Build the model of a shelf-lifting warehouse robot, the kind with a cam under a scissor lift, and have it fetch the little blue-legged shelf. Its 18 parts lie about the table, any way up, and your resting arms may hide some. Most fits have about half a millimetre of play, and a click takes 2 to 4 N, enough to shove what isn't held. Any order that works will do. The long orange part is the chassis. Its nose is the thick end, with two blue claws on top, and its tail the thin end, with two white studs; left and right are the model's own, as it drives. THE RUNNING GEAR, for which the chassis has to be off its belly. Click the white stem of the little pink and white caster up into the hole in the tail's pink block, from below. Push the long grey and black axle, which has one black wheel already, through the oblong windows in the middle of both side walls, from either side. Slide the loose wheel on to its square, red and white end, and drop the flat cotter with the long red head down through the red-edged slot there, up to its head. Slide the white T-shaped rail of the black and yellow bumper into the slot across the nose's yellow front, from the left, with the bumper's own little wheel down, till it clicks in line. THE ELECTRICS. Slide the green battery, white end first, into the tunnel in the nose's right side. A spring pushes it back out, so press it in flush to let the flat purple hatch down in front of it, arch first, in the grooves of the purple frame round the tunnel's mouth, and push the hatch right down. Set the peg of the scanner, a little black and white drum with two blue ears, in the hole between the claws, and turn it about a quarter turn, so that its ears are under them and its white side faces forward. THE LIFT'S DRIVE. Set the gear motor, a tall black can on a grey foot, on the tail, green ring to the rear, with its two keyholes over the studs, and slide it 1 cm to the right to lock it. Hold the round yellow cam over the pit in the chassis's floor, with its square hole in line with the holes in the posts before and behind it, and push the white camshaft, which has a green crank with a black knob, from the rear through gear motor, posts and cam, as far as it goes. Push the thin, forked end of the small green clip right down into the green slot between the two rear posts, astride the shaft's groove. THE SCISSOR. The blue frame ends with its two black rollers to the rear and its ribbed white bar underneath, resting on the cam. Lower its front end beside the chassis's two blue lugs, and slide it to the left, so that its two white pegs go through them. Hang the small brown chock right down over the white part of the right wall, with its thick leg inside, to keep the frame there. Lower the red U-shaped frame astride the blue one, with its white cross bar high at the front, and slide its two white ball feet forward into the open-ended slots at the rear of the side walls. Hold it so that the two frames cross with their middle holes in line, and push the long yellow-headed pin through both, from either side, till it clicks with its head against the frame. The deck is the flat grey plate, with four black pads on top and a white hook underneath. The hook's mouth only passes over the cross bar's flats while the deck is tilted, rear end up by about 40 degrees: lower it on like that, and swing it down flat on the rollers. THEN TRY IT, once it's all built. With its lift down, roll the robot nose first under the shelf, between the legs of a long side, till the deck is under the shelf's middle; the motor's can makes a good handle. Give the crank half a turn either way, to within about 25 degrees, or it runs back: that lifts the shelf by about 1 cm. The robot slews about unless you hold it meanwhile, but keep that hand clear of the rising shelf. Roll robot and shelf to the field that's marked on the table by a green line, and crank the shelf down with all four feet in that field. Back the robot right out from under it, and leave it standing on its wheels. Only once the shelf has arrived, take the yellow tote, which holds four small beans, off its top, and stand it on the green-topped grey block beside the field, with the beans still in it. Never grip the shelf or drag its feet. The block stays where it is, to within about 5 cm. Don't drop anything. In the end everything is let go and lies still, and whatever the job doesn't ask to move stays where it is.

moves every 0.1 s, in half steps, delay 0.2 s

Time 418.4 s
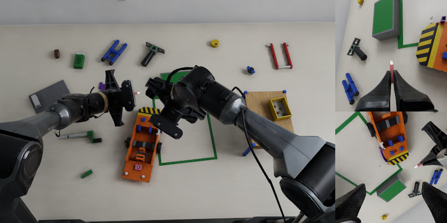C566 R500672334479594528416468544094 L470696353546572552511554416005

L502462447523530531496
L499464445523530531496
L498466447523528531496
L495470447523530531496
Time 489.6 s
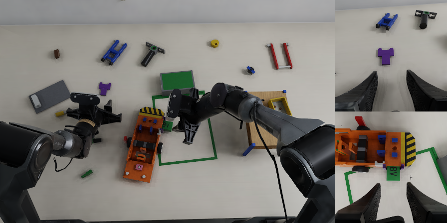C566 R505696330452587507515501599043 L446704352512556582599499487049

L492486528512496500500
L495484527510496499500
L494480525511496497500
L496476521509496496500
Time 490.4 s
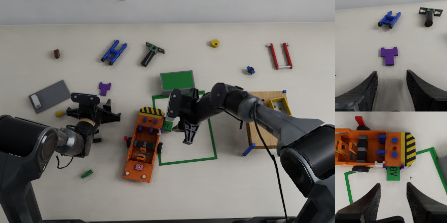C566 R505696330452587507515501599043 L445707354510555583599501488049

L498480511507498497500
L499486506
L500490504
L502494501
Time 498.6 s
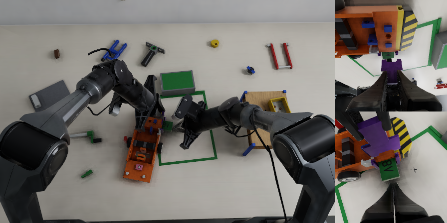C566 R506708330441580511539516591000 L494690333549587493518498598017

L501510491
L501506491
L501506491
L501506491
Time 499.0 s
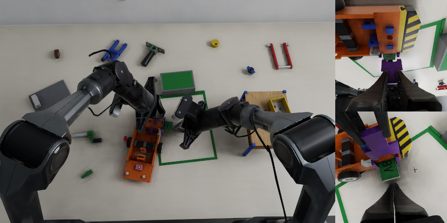C566 R506708330441580511539516591000 L494691333549587492519499598017

L501504494
L502502497
hold
hold
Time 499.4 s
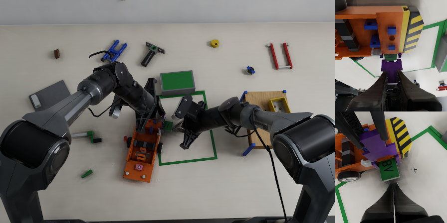C566 R506708330441580511539516591000 L494692332549586491519500598017

hold
hold
L497502501500502500490
L494506501500504500490
L496504500
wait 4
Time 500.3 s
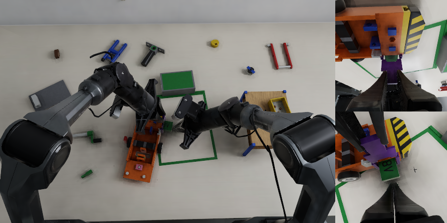C566 R506708330441580511539516591000 L494693332549586490520500598017

hold
L497500501
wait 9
L500502500
L500504500
L500504500
L500506500
L500508500
L500508500
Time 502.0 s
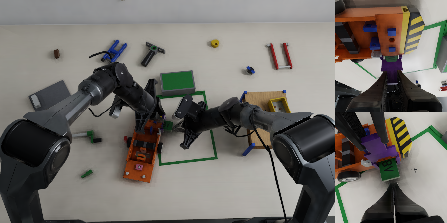C566 R506708330441580511539516591000 L494693332549586490521499598017

L499508502
L501508503
L501510503
L501508503
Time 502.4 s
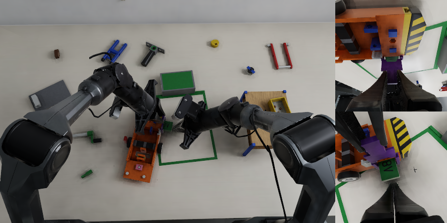C566 R506708330441580511539516591000 L494693331550586490521500598017

L499506502
L499506502
L501504503
L501504503
hold
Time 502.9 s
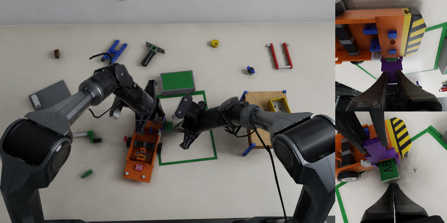C566 R506708330441580511539516591000 L494694332550586490521500598017

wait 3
R498500499 L500502500501500498490
R499498497 L501504498
R494500499 L501502498
R488500500
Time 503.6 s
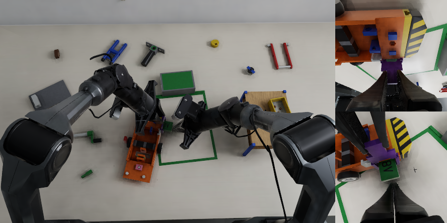C566 R506708330441580511539516591000 L494695332550586490521500598017

R483498504
R481498507
R479498511
R480496513
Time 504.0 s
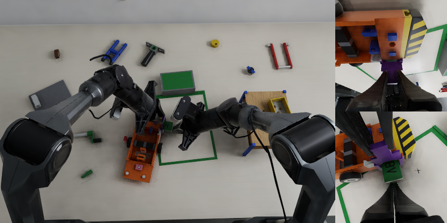C566 R505708329441580510538517591000 L494695332550586490521499598017

R480496513
R480496513
R480496513 L503500499500502500490
R478496512 L504500498
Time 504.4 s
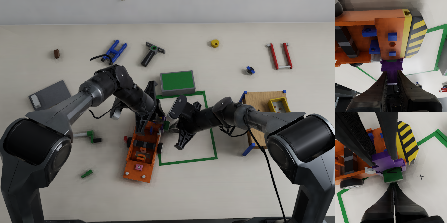C566 R502708329441580510538517591000 L494695332550586490521499598017

R484496511 L504498498
R485496512 L504498498
R483496513 L504498498
R483496513 L504498498
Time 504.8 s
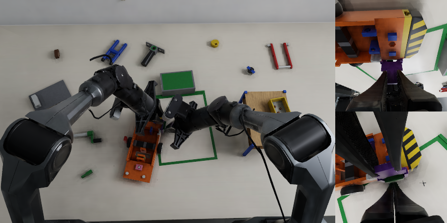C566 R500708330441580510538517591000 L494695332550586490521499598017

R481494512 L505498496
R486492510 L504498498
R489492510 L504498498
R492492509 L504498498
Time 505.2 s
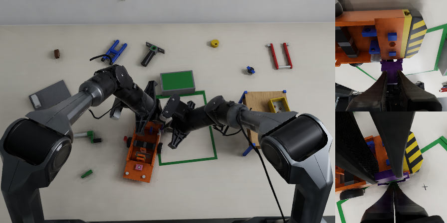C566 R498709330441580510538517591000 L494695332550586490521499598017

R492492509 L504498498
R492492509 L504498498
R494494510 L504498498
R496496507 L504498498
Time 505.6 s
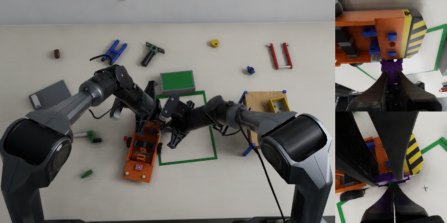C566 R497708330441580510539517591000 L494695332550586490521499598017

R499498506 L504498498
R500498504 L504498498
R498498503 L504498498
R498498503 L504498498
R498498503
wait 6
R501498503 L500500500
R501496503502502501500 L499502502
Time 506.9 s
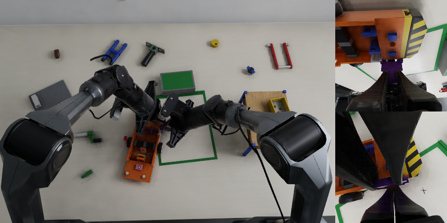C566 R497708331441580511539516591000 L494695332549586490521499598017

R501498503 L499506502
L497508501
L497512501
L498514499
L498516499
L497516498
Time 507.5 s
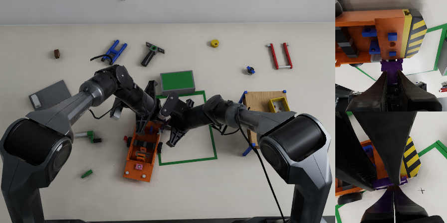C566 R497708332442580512540515591000 L494695332550586491521498598017

R502498497 L497518498
R502498497 L497518498
R503500495 L497518498
R505500496 L494518499
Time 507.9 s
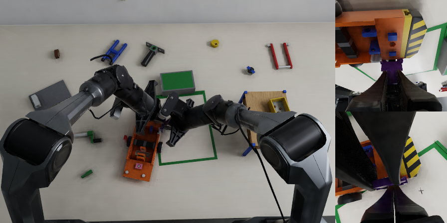C566 R497708332441580512540515590000 L494695332550586491521498598017

R510500495 L494518499
R518500494 L494516499
R516500493 L494510501
R519502493 L493506503
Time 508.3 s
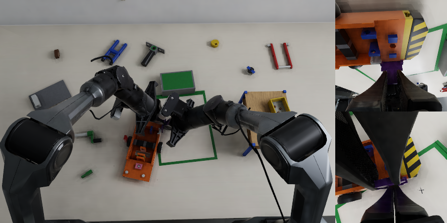C566 R497708332441580512540515591000 L494697332550586490522498598017

R521502492 L492504505
R525504490 L492502505
R528508489 L492502505
R528510489 L493500503
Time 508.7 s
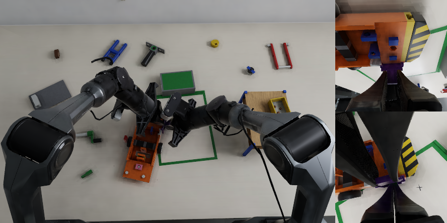C566 R499707332440579513540515591000 L494697331550586490522499598017

R522510490 L495500504
R518510490 L496500502
R514510490 L496500502
R514510490
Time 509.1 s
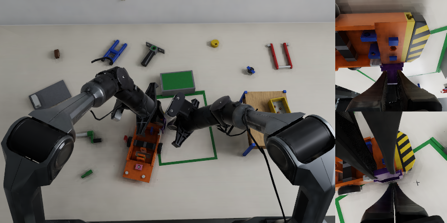C566 R501707332440579513540515591000 L494697331550586490522499598017

R512510491
R512510491
R511508493
R506506494
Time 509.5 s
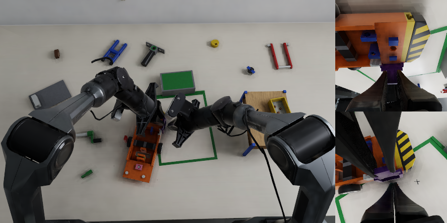C566 R501707331440579513540515590000 L494697331550586490522499598017

R505504496
hold
hold
hold
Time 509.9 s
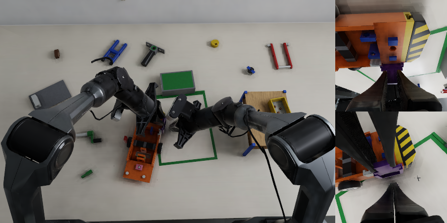C566 R502708330441580512540516590000 L494697331550586490522499598017

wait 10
L503504499501500503490
L504508498
L503510499497500505490
L503512499493500503490
L503512499495502497490
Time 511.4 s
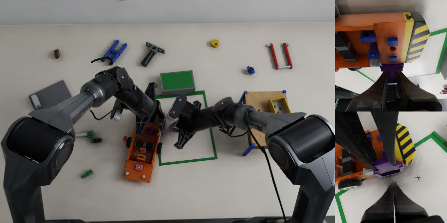C566 R502708330441580512539516591000 L494698332549586490521500598017

L502510497498504492490
L503510495504504490490
L504512490509502494490
L505510491509500501490
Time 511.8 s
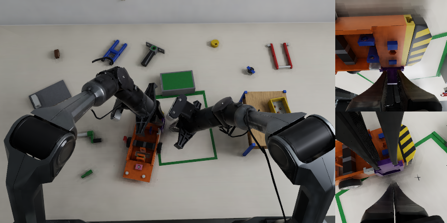C566 R502708330441580512539516591000 L494700332550586489521501598017

L507506493507500507490
L505506496501502510490
L507508497494502513490
L504506498491504506490
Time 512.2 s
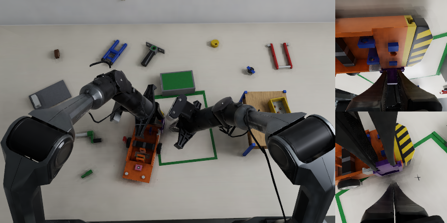C566 R502708330441580512539516591000 L493700331551586491520498598017

L501506498488502500490
L501506494494502494490
L500506493498502492490
L503506492501502494490
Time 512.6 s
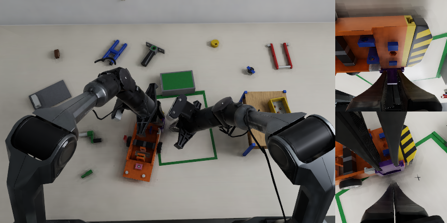C566 R502708330441580512539516591000 L494700332548587489520501598017

L506506490503502499490
L506504490
L506500494
L506500494
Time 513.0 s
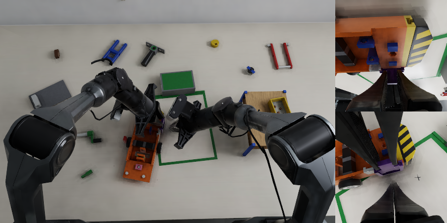C566 R502708330441580512539516591000 L493700332550586489521500598017

L506502494
L506500494
L506500494
L506500494
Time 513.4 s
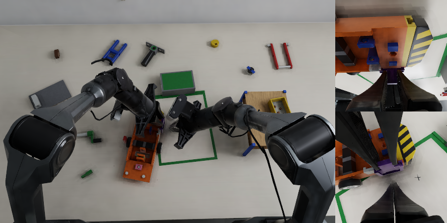C566 R502708330441580512539516591000 L493700332550586489521500598017

L506500494
L505500496
L503502495
L502502497
L502502497
hold
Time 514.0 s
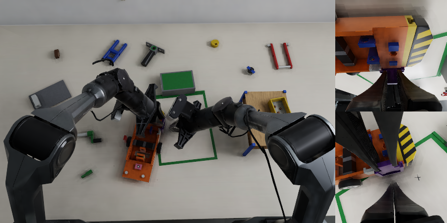C566 R502708330441580512539516591000 L494700332549586490521499598017

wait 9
L500500500500500500516
L500500500500500500516
L497496501500500500513
L493488507
L481464512
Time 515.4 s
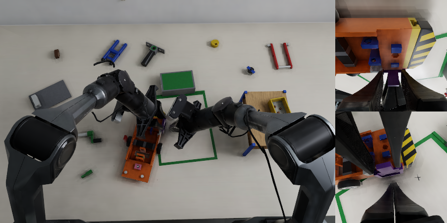C566 R502708330441580512539516591000 L494701331549587489522500598031

L471444513
R506492499 L474446512
R513484498 L484456514
R528464501499504502500 L494470513
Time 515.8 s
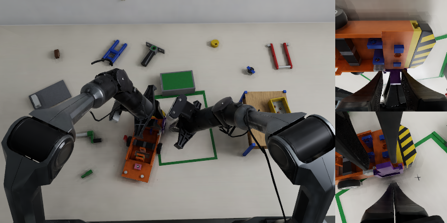C566 R503708330441580512539516591000 L492699330548587488522501598032

R538448503496508502500 L497476512
R549436504496512502500 L497476512
R553432505497514501500 L497476512
R552440504497514501500 L498478511
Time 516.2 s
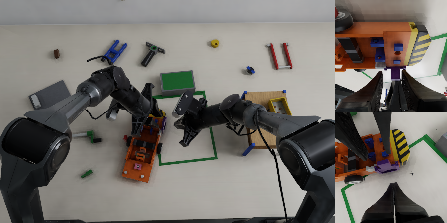C566 R507701331440579513541515590000 L491697331548587488522501598032

R548448502498514499500 L497486508
R543458499497512498500 L498494503
R537466497497512498500
R533474497496510500500
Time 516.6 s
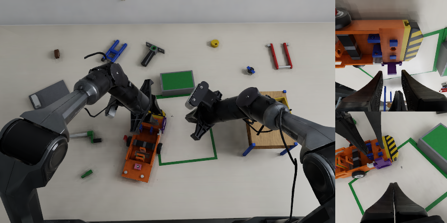C566 R515691332441579518547515587000 L491694332549587490522499598032

R521484497497508501500
R517488499498506499500
R515490498
R515490498498506499500
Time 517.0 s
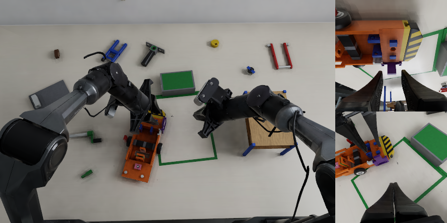C566 R520686332442579520551516585000 L490694332549587490522499598032

R514490500498506499500
R514490500498506499500
R514490500498506499500
R512492500
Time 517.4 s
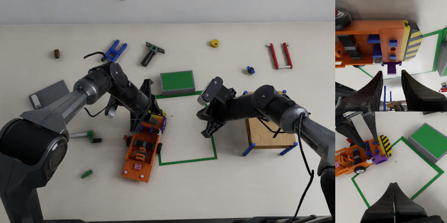C566 R522684331443580521552515584000 L490694332549587490522499598032

R507496500
R504498500
hold
hold
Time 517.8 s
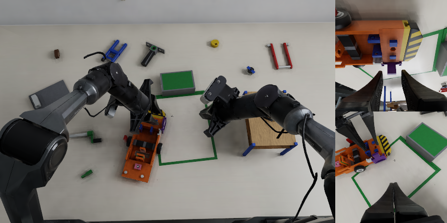C566 R524683331444580521553515583000 L490694332549587490522499598032

hold
L502494497506508501500
L504488493510514504500
L504482490517522506500
L505476489522528506500
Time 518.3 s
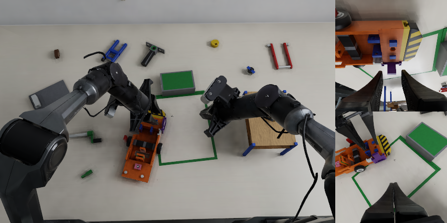C566 R524683331444580521554516583000 L490693332549587490523498597032

L504478486525536509510
L501484487528538512510
L498492485527538514516
L496496483527538514511
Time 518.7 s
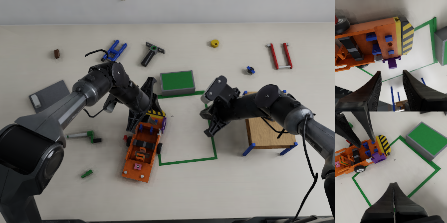C566 R524683331444580521554516583000 L490689331544589494537488592038

L495500485527540514517
L494500487527540517512
L495502490527540517518
L495504490526538516512
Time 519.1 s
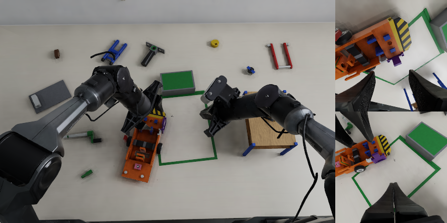C566 R524683331444580521554516583000 L489688329536593497557480580060

L492506490526540516517
L494506491526540516512
L493506493526540516517
L494506494526540516512
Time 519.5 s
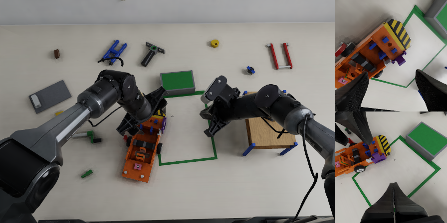C566 R524683331444580521554516583000 L487687327528596502574477563082

L494506494526542516509
L496506495523542516500
L496508495523542516500
L496510495523542516500
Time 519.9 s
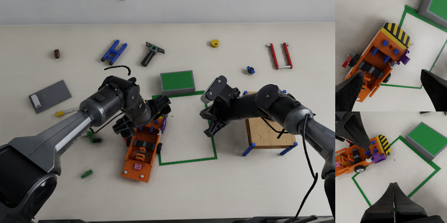C566 R524683331444580521554516583000 L486688326521597509588477542098

L497514493523542516500
L497516493520544517500
L499516494520544517500
L499516494520544517500
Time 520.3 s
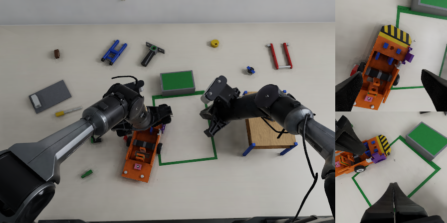C566 R524683331444580521554516583000 L484689325515598515597483518099

L500522493518544516500
L498530492517544518500
L500536496512536515500
L504534498508526510500
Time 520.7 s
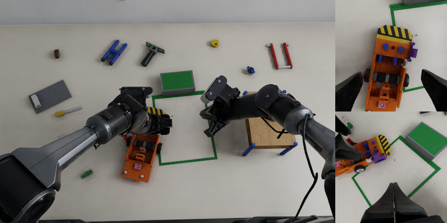C566 R524683331444580521554516583000 L483692323509597521600492494099

L504534500506518506500
L506534499502514504500
L504534500501508503500
L504532500
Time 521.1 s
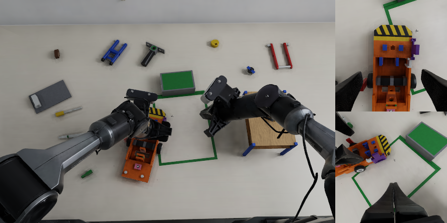C566 R524683331444580521554516583000 L482695323507597524598498481099

L503532502
L503532502
L503526502
L503520499
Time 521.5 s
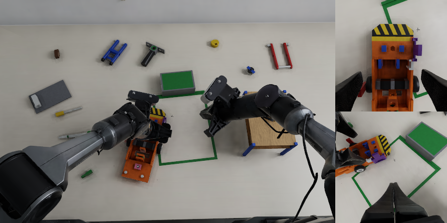C566 R524683331444580521554516583000 L483698324507597524598498479099

L503516499
L504516498
L502516497
L502514497
L501512498
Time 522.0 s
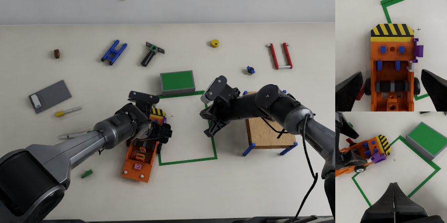C566 R524683331444580521554516583000 L483699324507597524598498479099

L501508498
L501504498
hold
hold
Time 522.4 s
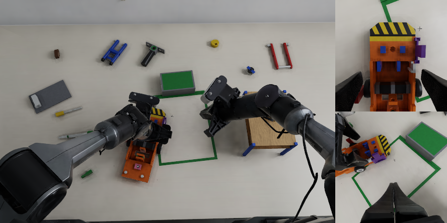C566 R524683331444580521554516583000 L483701324507597524598498478099

hold
L503514502500504500500
L505524503
L505526503500506500500
L504522505
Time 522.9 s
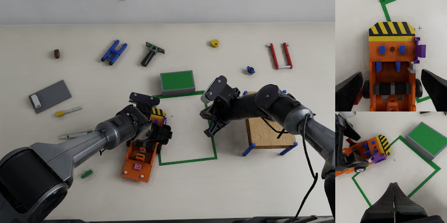C566 R524683331444580521554516583000 L483702324507597524597499477099

L504520505
L503518507
L501518506
L501514506
